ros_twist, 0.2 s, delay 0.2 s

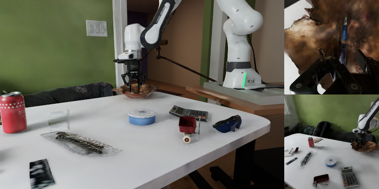R 558 -103 45, -1 0 -100, -100 8 1, 42. Camera 769 948 239, -23 -95 -20, -97 24 0

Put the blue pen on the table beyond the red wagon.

twist: {linear: {x: 0.000, y: -0.001, z: -0.003}, angular: {x: 0.00, y: 0.00, z: 0.00}}
gripper: {position: 0.042}
